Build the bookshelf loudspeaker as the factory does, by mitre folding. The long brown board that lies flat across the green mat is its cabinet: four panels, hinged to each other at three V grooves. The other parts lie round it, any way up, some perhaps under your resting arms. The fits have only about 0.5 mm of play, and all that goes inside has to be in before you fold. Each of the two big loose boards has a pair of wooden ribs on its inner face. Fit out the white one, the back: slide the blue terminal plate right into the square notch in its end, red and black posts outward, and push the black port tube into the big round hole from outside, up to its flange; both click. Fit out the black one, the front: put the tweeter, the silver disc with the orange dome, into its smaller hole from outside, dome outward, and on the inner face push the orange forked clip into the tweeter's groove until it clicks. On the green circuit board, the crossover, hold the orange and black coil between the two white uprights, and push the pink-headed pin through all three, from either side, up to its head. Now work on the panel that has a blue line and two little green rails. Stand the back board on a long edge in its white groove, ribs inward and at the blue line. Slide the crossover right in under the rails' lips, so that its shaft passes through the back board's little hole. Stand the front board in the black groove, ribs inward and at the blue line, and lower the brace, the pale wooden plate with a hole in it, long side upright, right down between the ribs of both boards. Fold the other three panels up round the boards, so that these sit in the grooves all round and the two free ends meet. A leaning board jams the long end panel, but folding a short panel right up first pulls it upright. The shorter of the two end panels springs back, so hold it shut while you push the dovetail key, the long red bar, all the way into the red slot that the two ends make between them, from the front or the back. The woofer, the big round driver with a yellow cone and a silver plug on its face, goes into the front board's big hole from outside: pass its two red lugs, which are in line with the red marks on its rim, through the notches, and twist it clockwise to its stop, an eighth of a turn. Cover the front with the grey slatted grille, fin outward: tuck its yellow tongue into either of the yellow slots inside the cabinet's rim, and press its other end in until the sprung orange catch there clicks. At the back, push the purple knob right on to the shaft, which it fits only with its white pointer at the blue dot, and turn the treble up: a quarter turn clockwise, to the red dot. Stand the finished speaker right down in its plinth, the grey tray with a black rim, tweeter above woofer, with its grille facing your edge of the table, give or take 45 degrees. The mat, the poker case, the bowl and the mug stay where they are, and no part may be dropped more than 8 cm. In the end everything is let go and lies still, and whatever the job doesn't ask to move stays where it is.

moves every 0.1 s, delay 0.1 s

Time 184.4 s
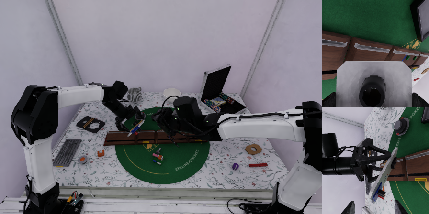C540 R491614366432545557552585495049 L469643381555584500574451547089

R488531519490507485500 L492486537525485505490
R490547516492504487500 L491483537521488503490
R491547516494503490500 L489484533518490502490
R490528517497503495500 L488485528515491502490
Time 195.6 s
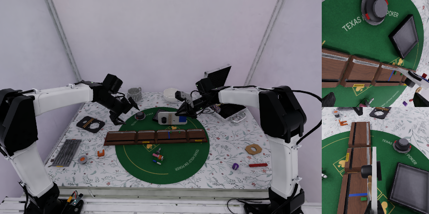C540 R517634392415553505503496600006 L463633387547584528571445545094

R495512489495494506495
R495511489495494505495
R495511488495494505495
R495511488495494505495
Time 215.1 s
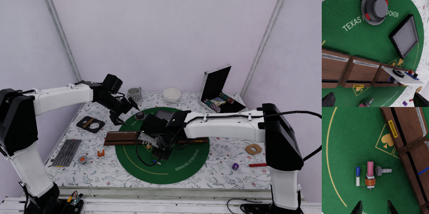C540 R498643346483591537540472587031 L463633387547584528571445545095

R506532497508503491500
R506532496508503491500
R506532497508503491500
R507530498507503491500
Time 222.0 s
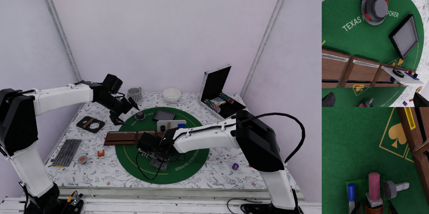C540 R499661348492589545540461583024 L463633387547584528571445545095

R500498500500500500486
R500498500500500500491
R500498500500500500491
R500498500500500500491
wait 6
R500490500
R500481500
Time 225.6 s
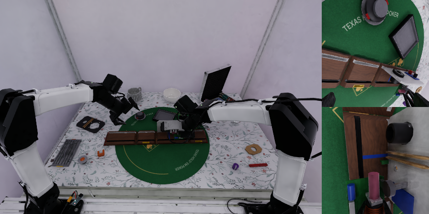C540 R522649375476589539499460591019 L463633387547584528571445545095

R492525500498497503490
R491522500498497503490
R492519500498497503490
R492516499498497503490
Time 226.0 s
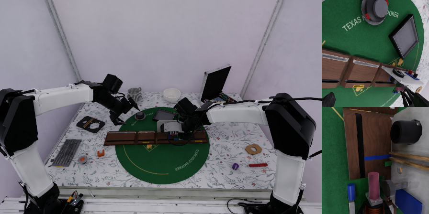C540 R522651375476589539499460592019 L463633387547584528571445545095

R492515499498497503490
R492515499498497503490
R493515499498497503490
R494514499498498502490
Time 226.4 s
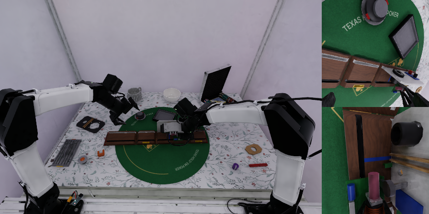C540 R521653375475589538498460592019 L463633387547584528571445545095

R496509499
R496502501
R498498501
R499498501
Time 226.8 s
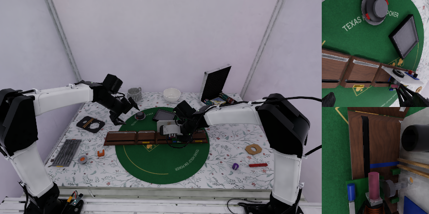C540 R520655375473589536497461592019 L463633387547584528571445545095

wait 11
R501501502500501500490
R501504503500503501490
R501504504
R500505506500501501490
R500506505
R500505505
R499503504
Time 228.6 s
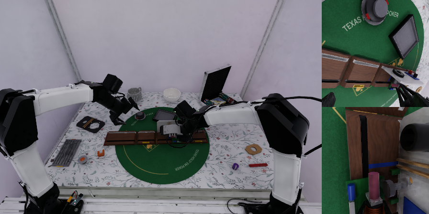C540 R521656376473589536498462592019 L463633387547584528571445545095

R498502504
R498502504
R498502504
R498502504
R499501502
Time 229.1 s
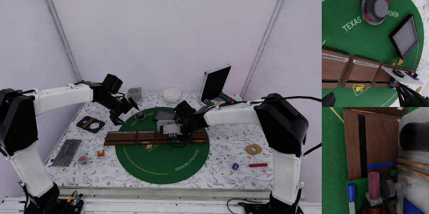C540 R520657376473589537498461592019 L463633387547584528571445545095

hold
hold
hold
hold
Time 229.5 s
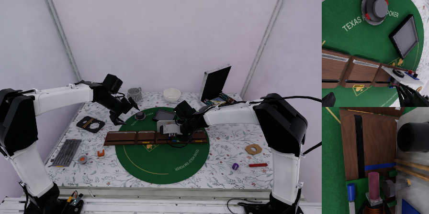C540 R520657377472589537499461592019 L463633387547584528571445545095

hold
R500501500
R499501502499501500490
R500501502
R500501502
R499499502
R499498502
R499498502
R499498502
R499499502
R499499501
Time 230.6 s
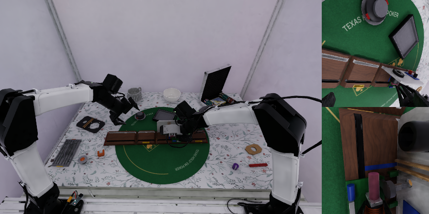C540 R520657377473589537499461592019 L463633387547584528571445545095

hold
hold
hold
hold
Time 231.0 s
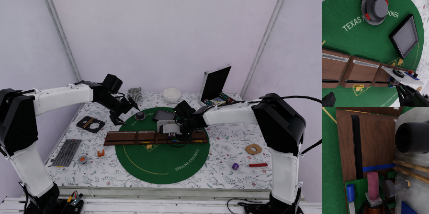C540 R520657378473589537500461592019 L463633387547584528571445545095

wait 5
R500500502
R500500504500501500490
R500500505
R501501506501500500490
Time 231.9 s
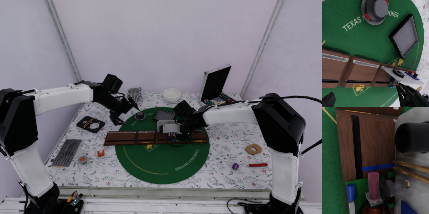C540 R520657378473589537500461592019 L463633387547584528571445545095

R502502506
R502502506
R500501506
R500501507
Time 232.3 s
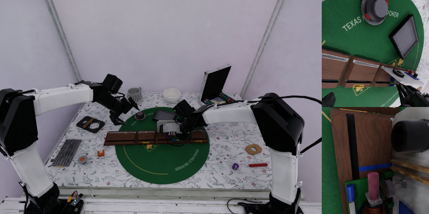C540 R520657379473589537501462592019 L463633387547584528571445545095

R500500506
R501501504
R500500503
R500501503
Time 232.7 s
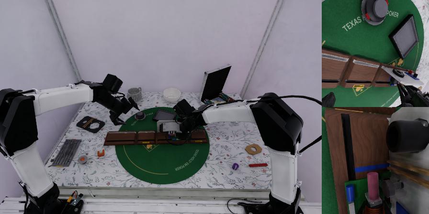C540 R520657380473589537501462592019 L463633387547584528571445545095

R500501503
R500501502
R500500502
R500500502
R500500502
R500500502
R500500502
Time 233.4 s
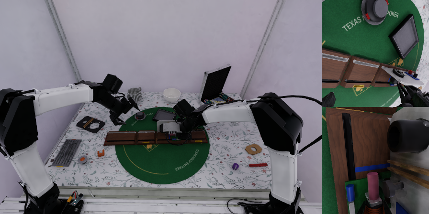C540 R520657380473589537500462592019 L463633387547584528571445545095

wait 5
R500500504500501500490
R501500505500502500490
R500500506
R499500505
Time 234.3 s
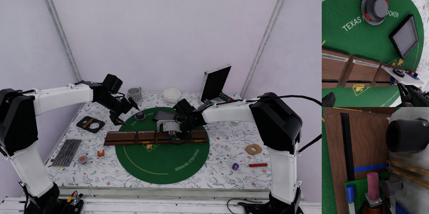C540 R520657381473589537500461592019 L463633387547584528571445545095

R500500505
R500500505
R500500502
hold
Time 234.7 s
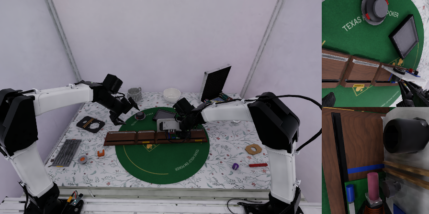C540 R520657383473589538501461592019 L463633387547584528571445545095

hold
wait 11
R502500502
R502500505501499500490
R502500507
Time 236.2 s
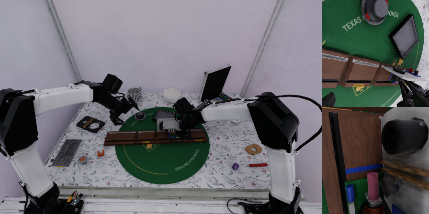C540 R520657383473589538501461592019 L463633387547584528571445545095

R502500508
R502500508
R502500507
R501500503
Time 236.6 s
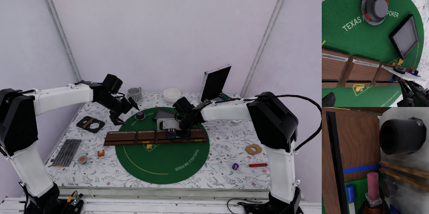C540 R520657384473589537500461592019 L463633387547584528571445545095

R500500501500499500490
R500500501
R499500500
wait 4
R500500500500499501514
R500501500500499500509
R500501500500499500507
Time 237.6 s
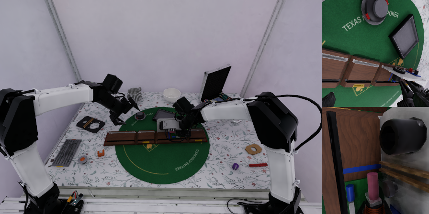C540 R520657384473589537500461592030 L463633387547584528571445545095

hold
hold
hold
hold
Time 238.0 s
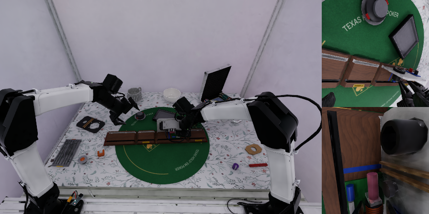C540 R520657384473589537499461592028 L463633387547584528571445545095

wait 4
R503493498500501500500 L492506491500500504460
R506487495 L484511481500501509460
R507482493500502500500 L475517472499501513460
R508478491 L470515467501502516478
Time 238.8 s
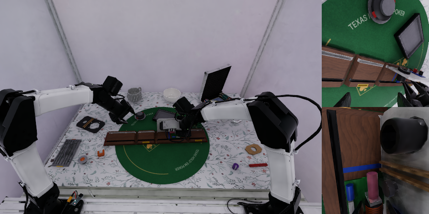C540 R520657384474589537499462592028 L460637384543586526573450547050

R508474491 L469511467502503517484
R507475492 L468513466502504518495
R506481493 L467516464501504519500
R505487494 L465519462500505520500
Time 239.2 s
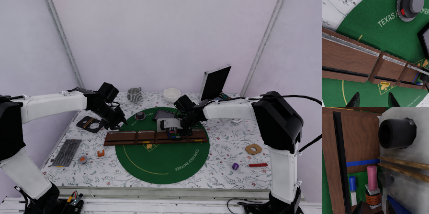C540 R521653383473589537499461592028 L451641375532591526579460546035

R505490494 L472514471500504517500
R505490494 L472513472500505517500
R504490495 L470513471500505518500
R504491495 L465518464499505520500
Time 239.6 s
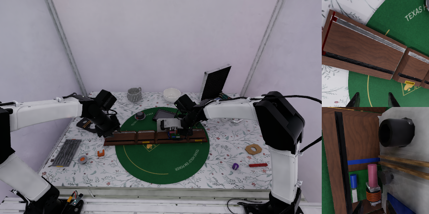C540 R522652382473589537499461592028 L444645367520595525585471544034

R503494496 L471513470500505517500
R502499497 L472511474500505516500
R502503498 L474510478500505515500
R501505499 L473512477500505515500
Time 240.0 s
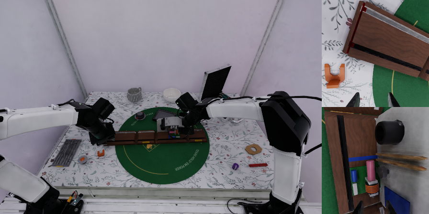C540 R522650382473588538501461592028 L437649360510597524589480542034

R501504499 L475511477499505514500
R500503500 L480507482500504512500
R500502501 L483505485500504511500
L484505486500504510500
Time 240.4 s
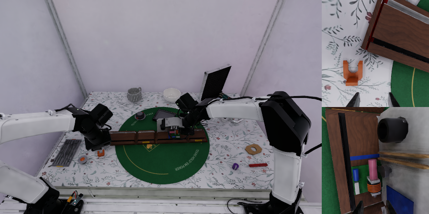C540 R522650381473589537501461592028 L432651355502597524591488540034

R499502501 L484506486499504510500
L484505486499503510500
L485504487499503509500
L485504486499504509500
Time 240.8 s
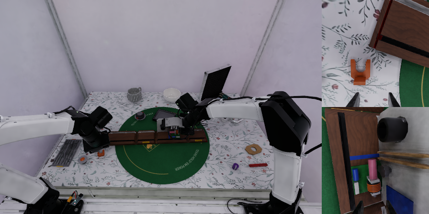C540 R523650381473589538501461592028 L430653353498597524592492539034

L486504487499503509500
L488503489499503508500
L490502491499503507500
L490502492499502506500
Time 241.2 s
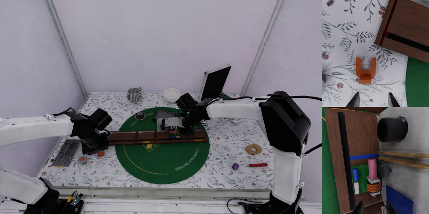C540 R523650381473589538501461592028 L429653352496597524592494538034

L491502492499502506500
L491502492499502506500
L492501494499502505500
L494500496499502503500
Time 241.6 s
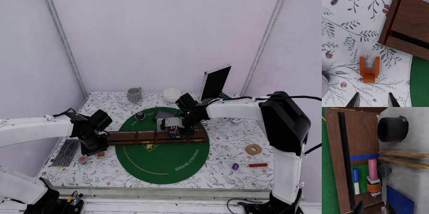C540 R523651381474589537501461592028 L427654350493597524593498537034

L497500498
R499498501
R499498501
R499498501
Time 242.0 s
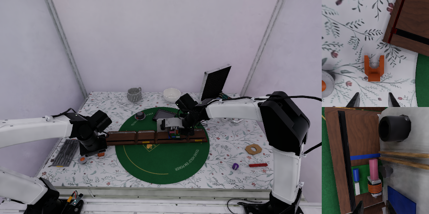C540 R523651381474589537501462592028 L426654350491597524594500535034

R499498501
R499498501
R499498501
R499498501
R499498501
R499498501
R499498501
R500498501
R499498501
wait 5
L499507502
L498512504500499500500
L498514504
L499514507
L499512508
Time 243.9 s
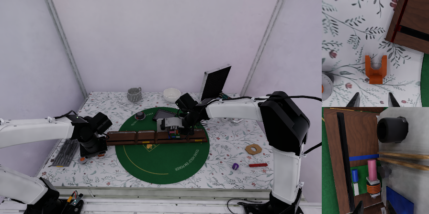C540 R522651382474589538501461592028 L426657349491597523594501535034

L499511509
L499509508
L499509508
L499509507
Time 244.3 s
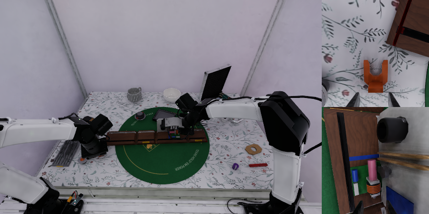C540 R522651382474589538501461592028 L426660350491597523594500535034

L499510507
L499507506
L500504505
L500502504
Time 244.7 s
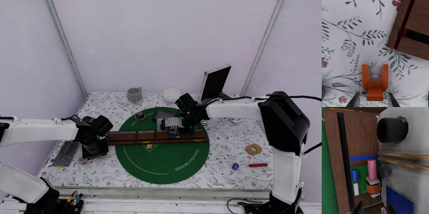C540 R522651382474589538501461592028 L426662351491597523594500535034

L499502504
L499502503
L499502503
L499502502
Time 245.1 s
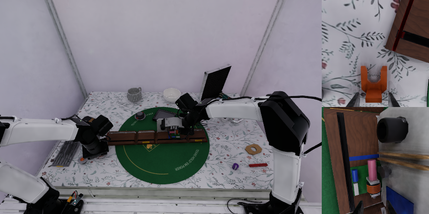C540 R522651382474589538501461592028 L426662352491597524594500535034

L499502501
hold
hold
hold
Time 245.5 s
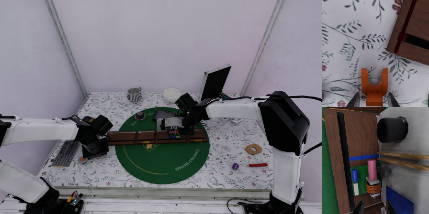C540 R522651382474589538501461592028 L425662352491597524593500536034

L500500500500500500476
L500500500500500500476
L500500500500500500485
L500500500500500500494
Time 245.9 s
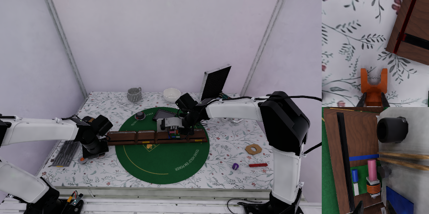C540 R522651382474589538501461592028 L425662352491597524593500536017

L500500500500500500494
L500500500500500500494
L500500500500500500504
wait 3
L500490500
L500480500
L505471499
L511462498501501499500
L526464496502503499500
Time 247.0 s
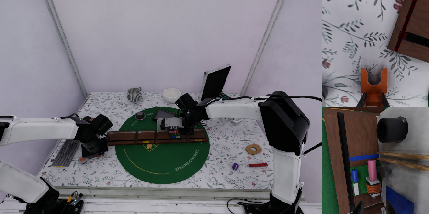C540 R522651382474589538501461592028 L425660352491597522593501536017

L537471490501505499500
L537480488500504500500
L536488487499502501500
L536493488499501501500
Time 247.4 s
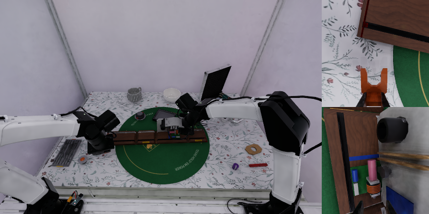C540 R522651382474589538501461592028 L438652350495597524596498527017

L541494488500502501500
L531492492
L532491493502500500500
L533491492502500501500
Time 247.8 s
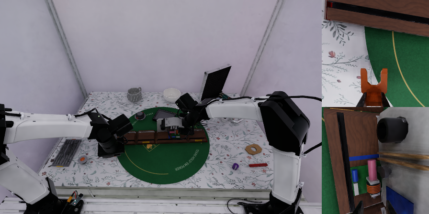C540 R522651382474589538501461592028 L449653346496597523598499521017

L541492491502502501500
L532492492
L530492493502501501500
L532491493502501501500
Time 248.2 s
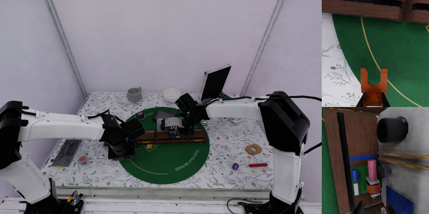C540 R522651382474589538501461592028 L460653343497597522599499517017

L542491491503502501500
L533492491503502501500
L530493491503502501500
L530492492503502501500
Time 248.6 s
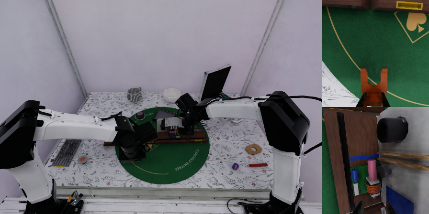C540 R522651382474589538501461592028 L471653340499597522599498512017

L539491492503502501500
L532492492503502501500
L531492490503502502500
L530492490502502502500
